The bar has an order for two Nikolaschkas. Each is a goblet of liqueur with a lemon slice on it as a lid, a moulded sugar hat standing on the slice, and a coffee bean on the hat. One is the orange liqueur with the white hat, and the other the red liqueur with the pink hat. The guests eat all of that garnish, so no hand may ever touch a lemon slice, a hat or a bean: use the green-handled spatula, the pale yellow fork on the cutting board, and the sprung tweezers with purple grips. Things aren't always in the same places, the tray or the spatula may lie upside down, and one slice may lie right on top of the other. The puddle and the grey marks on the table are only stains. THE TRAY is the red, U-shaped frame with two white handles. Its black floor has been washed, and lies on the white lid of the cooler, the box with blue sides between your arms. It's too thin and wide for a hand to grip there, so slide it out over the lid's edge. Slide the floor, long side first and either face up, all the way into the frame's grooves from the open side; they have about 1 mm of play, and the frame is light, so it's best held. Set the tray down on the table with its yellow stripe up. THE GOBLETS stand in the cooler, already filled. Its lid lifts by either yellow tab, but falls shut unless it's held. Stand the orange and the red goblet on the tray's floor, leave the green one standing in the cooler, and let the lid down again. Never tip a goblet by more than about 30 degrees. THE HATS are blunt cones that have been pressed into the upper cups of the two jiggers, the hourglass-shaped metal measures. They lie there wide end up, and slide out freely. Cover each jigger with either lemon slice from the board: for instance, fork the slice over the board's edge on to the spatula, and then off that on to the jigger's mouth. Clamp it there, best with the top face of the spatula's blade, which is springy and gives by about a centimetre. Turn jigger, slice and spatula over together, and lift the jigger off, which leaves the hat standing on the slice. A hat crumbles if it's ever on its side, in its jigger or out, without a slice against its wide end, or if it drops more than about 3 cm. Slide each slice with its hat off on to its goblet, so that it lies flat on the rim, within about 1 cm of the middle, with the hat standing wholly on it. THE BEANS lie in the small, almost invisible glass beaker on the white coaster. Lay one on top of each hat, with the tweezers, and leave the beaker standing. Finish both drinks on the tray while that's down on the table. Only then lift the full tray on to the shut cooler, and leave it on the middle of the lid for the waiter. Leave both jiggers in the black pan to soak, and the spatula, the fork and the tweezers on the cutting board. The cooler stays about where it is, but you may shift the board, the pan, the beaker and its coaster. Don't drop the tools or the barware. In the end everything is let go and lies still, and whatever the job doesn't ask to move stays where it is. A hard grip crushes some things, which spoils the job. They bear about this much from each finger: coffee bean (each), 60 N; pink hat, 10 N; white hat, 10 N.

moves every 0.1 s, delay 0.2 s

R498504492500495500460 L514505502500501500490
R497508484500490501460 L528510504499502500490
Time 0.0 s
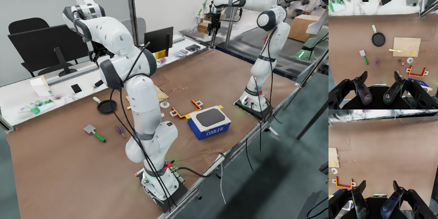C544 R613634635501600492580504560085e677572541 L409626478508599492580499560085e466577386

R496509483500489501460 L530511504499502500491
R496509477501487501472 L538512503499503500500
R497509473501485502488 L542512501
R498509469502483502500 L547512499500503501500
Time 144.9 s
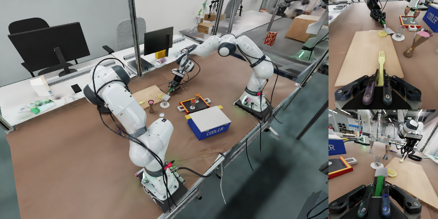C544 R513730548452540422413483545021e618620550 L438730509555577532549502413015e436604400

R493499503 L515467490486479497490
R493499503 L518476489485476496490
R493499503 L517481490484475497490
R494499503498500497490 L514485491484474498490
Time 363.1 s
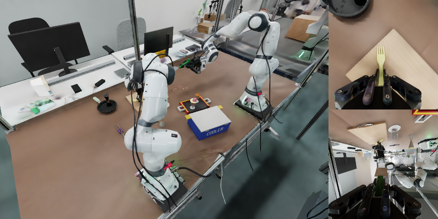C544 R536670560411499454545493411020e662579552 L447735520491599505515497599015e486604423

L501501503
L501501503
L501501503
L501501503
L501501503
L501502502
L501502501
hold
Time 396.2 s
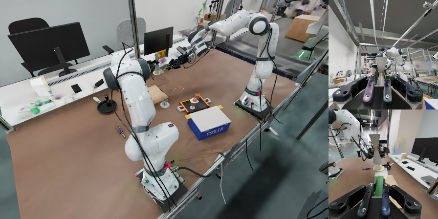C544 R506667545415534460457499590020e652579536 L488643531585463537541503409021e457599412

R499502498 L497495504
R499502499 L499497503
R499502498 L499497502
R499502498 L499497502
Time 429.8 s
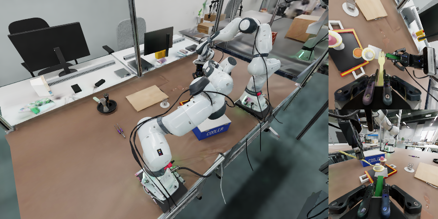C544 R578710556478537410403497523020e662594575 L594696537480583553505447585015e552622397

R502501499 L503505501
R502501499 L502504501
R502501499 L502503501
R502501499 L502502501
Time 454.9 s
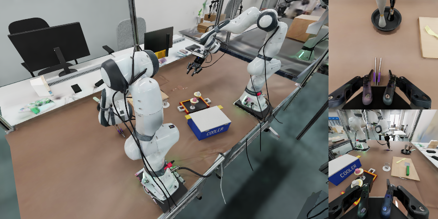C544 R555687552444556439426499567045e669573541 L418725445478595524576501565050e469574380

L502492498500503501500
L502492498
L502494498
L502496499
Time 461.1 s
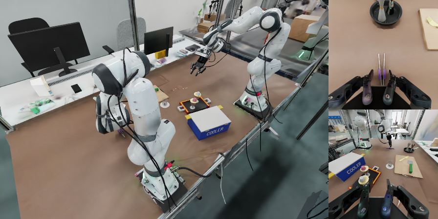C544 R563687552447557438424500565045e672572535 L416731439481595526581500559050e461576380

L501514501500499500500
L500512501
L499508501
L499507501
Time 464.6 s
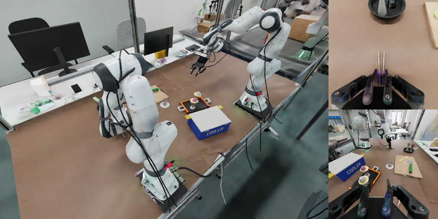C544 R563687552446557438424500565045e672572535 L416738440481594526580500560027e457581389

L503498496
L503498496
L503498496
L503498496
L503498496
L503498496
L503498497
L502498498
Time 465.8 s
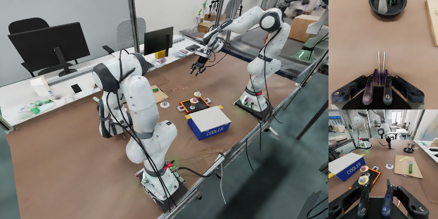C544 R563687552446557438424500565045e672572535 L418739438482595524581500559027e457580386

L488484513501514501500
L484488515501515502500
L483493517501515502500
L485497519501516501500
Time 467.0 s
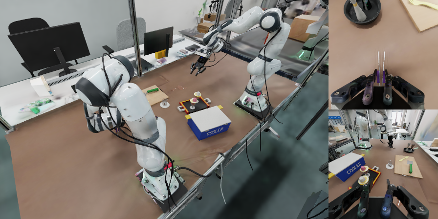C544 R563687552446557438424500565045e672572535 L413733440493597524599503517027e447579368

L484503536508522497500
L486503534508517497500
L489505533508512497500
L491507530507508498500
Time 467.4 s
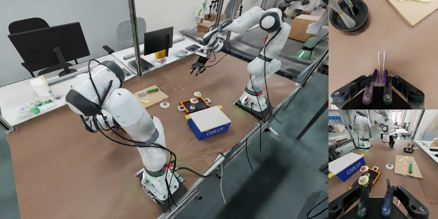C544 R563687552446557438424500565045e672572535 L410734443500597525600502494027e440583362

L493508529507507498500
L493506526506504498500
L493506524506502499500
L492508522505501499500
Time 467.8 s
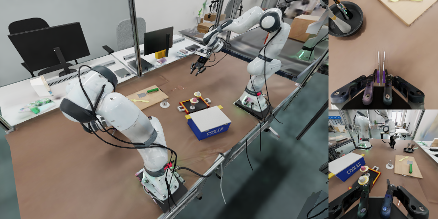C544 R563687552446557438424500565045e672572535 L410735445503596526599500486027e435586360

L492507521505501499500
L493505522505500499500
L493504523505500499500
L494503522505500499500
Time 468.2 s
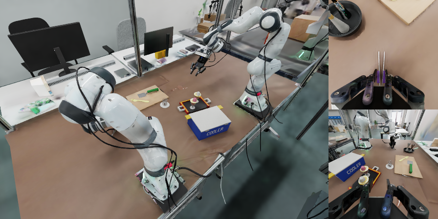C544 R563687552446557438424500565045e672572535 L410737445504596527599500486027e433588360

L493503522505500499500
L494503522505500499500
L494503522505500499500
L494503522505500499500
L494503522505500499500
L494503522505500499500
L495504519505500499500
L497504515504500499500
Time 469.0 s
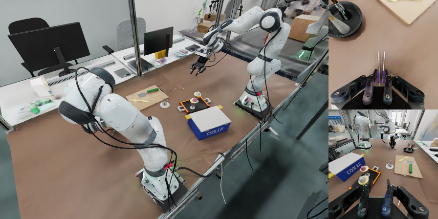C544 R563687552446557438424500565045e672572535 L409736447504596528599500485027e432589360

L499503509503500499500
L500501505
L500499503
L500498502
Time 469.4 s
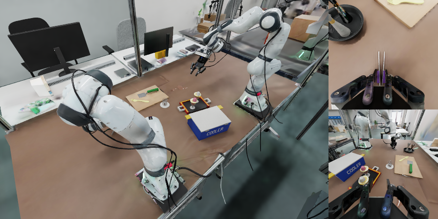C544 R563687552446557438424500565045e672572535 L408738450505595529599499485027e430591360

L500497502
L500497502
L500498502
L500498501
L500498501
L500498501
L500498501
L500498501
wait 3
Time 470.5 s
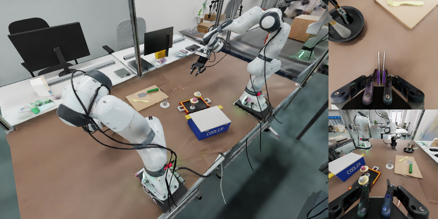C544 R563687552446557438424500565045e672572535 L408738451505595531599500485027e429591360

hold
hold
hold
L502500499
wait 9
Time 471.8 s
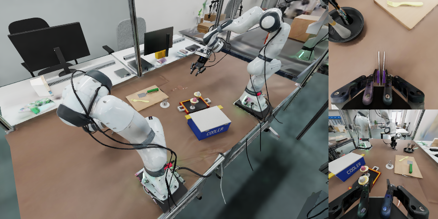C544 R563687552446557438424500565045e672572535 L408738451505595531599500485027e429591360

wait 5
L499499499500499501517
L499499499500499501517
L500499499500500501517
L500499499499500500505
hold
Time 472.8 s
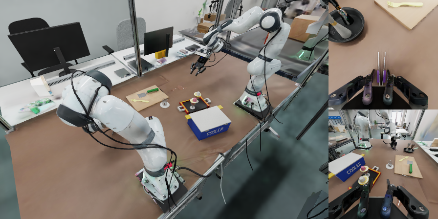C544 R563687552446557438424500565045e672572535 L408738450505595532599500485043e429591360

hold
hold
hold
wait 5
L498495499502499500500
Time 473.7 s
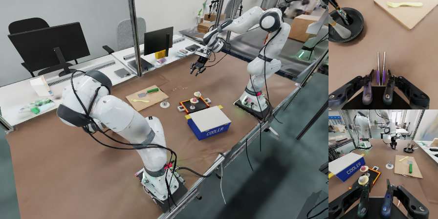C544 R563687552446557438424500566045e672572535 L408738451505595531599500485044e429591360

L498490500505499500500
L499490500512499499500
L501492500518500497500
L503495500524500496500
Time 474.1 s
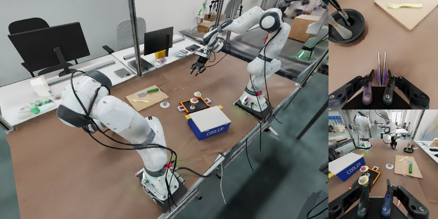C544 R563687552446557438424500566045e672572535 L407736451504594533599501485044e429592357

L506498503528500494500
L508500508530500493500
L509500513531500493500
L508498517530500493500
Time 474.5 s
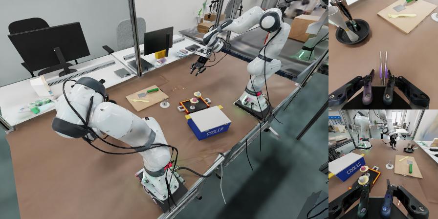C544 R563687552446557438424500566045e672572535 L406734447505587549599502485044e426597346

L507496519529500494500
L506493519527499495500
L502492519525499496500
L500492518520498497500
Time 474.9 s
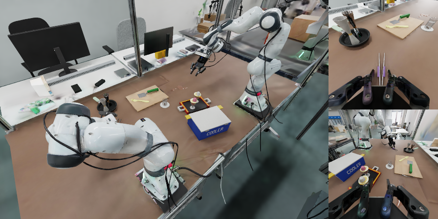C544 R563687552446557438424500566045e672572535 L408735447510574566599500484044e420612328

L499493517514498498500
L499494516510499498500
L499494514507500499500e497522493
L499495512505500500500
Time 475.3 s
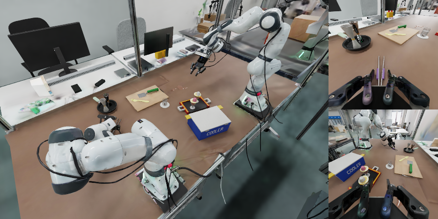C544 R563687552446557438424500566045e672572535 L408734448511565575599500486044e419624318

L500497509504500499500
L502498508504499499500
L502499507504499498500
L502499507504499498500
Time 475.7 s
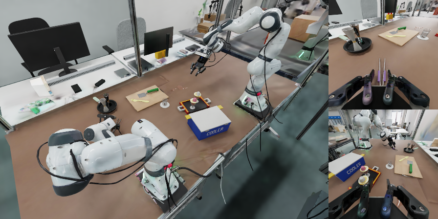C544 R563687552446557438424500566045e672572535 L408733450511564576599501485044e418625317

L502499507504499498500
L502499507504499498500
L502499507504499498500
L503499507503499498500
L502499506503499499500
L500499504e499510497
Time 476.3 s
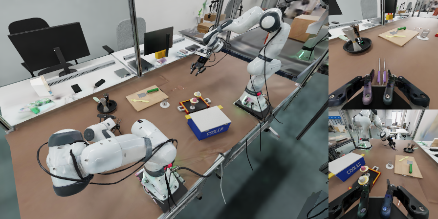C544 R563687552446557438424500566045e672572535 L408733450511563577599500485044e418626317

L498499502e499507498
L497499501
L497501500
hold
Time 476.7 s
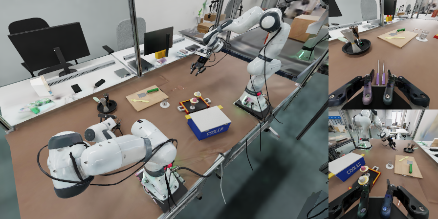C544 R563687552446557438424500566045e672572535 L409733451512562578599501485044e418628316

hold
hold
L499504499
L500507498500500499500
L500508499
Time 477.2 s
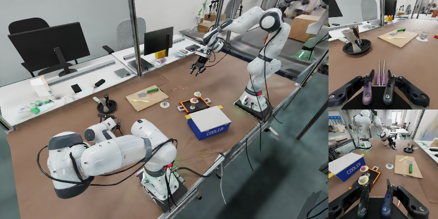C544 R563687552446557438424500566045e672572535 L408733451511562578599501485044e418628316

L501509500
L501510500
L501510500
L501508500
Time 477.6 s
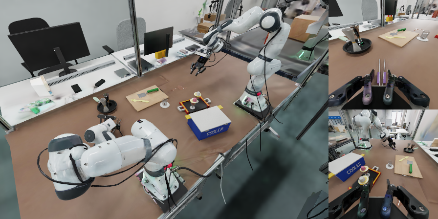C544 R563687552446557438424500566045e672572535 L408734451511561578599500485044e418630315

L501506500
L502504500
L502504500
L502504500
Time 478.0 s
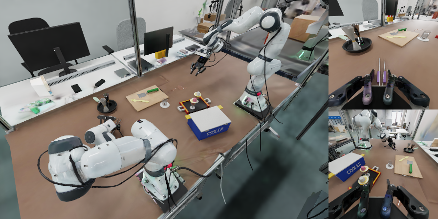C544 R563687552446557438424500566045e672572535 L408735451511561579599500486044e418632315

L502504500
L502504500
L502504500
L502504500
L501503500
L500502501
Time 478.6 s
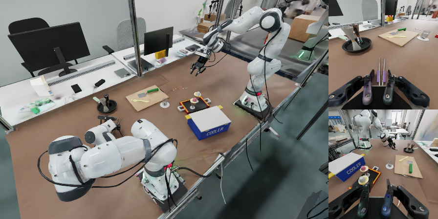C544 R563687552446557438424500566045e672572535 L408736451512561578599500485044e418632315

hold
hold
hold
hold
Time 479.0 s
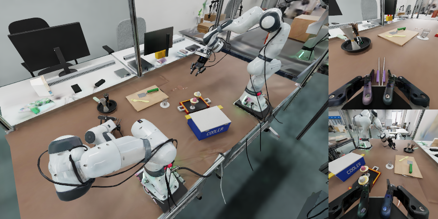C544 R563687552446557438424500566045e672572535 L408736451512561578599500484044e417632315

L500502501
L499504501
L499503501
L499502501
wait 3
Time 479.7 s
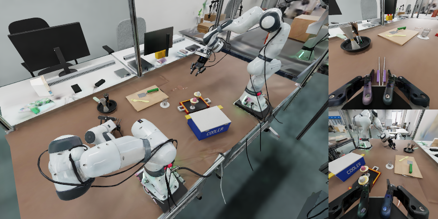C544 R563687552446557438424500566045e672572535 L408737451512562578599500484044e417632316

hold
L500500500500500500482
L500500500500500500482
L500500500500500500483
hold
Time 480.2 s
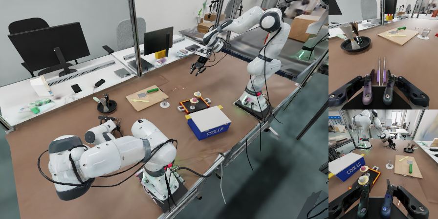C544 R563687552446557438424500566045e672572535 L408737451512562578599500484029e417633316

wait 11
L500487500
L500474500
L501458502500502502500
L504447502500503504500
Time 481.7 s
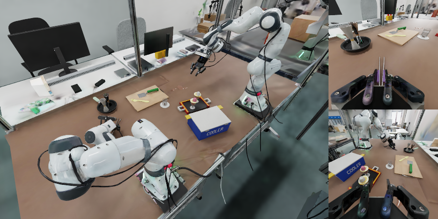C544 R563687552446557438424500566045e672572535 L408736452512561578599501484026e417632315

L510445506499508509500
L515448508497511514500
L519457511496515518500
L520464514495516521500
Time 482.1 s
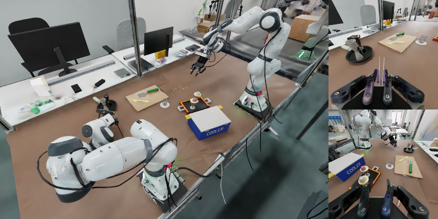C544 R563687552446557438424500566045e672572535 L407721458513559580597508479026e419628314

L519469515495517523500
L518472517495518524500
L516471518495518525500
L514471519496518525500
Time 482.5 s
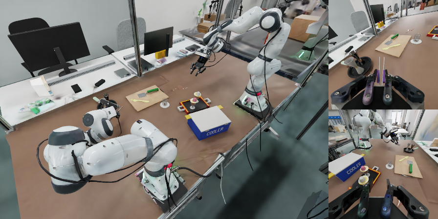C544 R563687552446557438424500566045e672572535 L412710465514561578590526464026e420619319

L511472519496517526500
L509473520496517526500
L509475521496517526500
L509476522496517526500
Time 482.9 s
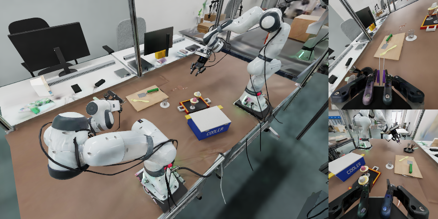C544 R563687552446557438424500566045e672572535 L417700473514563576575544450026e421610326

L512479522496518526500
L513481522496518526500
L516484522497518526500
L517486523497518525500
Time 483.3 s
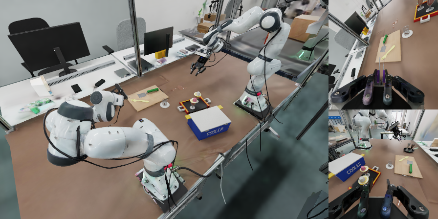C544 R563687552446557438424500566045e672572535 L422693480513567574553558438026e423604334

L520489523497518525500
L521490523497518525500
L524493523497519525500
L525495523497519525500
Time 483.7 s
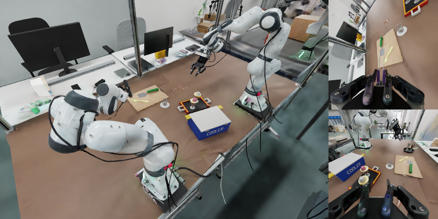C544 R563687552446557438424500566045e672572535 L430689488512569572528567431026e424598342

L527496523497519525500
L528497523497519525500
L527498523497519525500
L527499523498519525500
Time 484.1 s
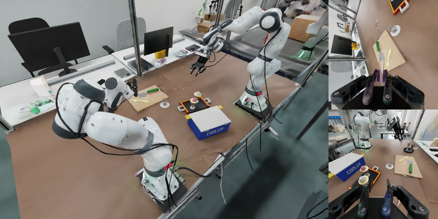C544 R563687552446557438424500566045e672572535 L440688495512572569501569428026e427594352

L526499523498519525500e530475540
L526499523498519525500
L526498523498519525500
L526498523499519525500
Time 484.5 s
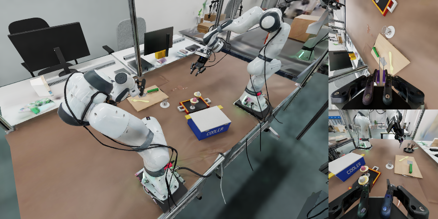C544 R563687552446557438424500566045e672572535 L451689502511575566473566430026e431591362

L526498522499519524500
L527499520499519524500
L528499517499520524500
L529500515499520523500
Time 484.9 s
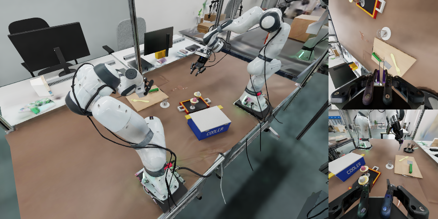C544 R563687552446557438424500566045e672572535 L462689508508577563447557437026e435589371

L530500513499520523500
L530501511499520523500
L531502509499520523500
L532502507499521523500
